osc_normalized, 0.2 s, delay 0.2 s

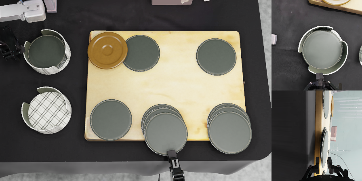R 246 -269 36, 94 19 -26, 26 5 96, 19. L 512 128 44, 7 -25 -97, -96 -27 0, 0. Camera 157 -201 873, 29 3 -96, 3 -100 -2

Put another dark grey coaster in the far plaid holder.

[0.008, 0.002, 0.039, 0.000, 0.000, 0.000, 0.41, 0.000, 0.000, 0.000, 0.000, 0.000, 0.000, 1.00]
